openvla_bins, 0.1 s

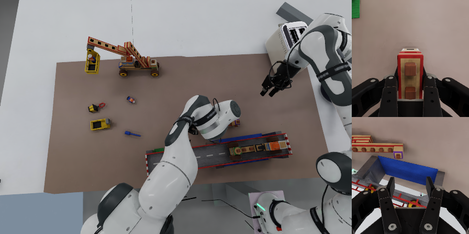R 441 -111 785, -28 69 67, 93 2 37, 56. L 55 42 899, -50 22 84, -5 -97 22, 32. Camera 934, 1 -23 -97

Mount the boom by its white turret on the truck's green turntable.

128 128 128 128 128 128 164 127 128 128 126 127 130 0
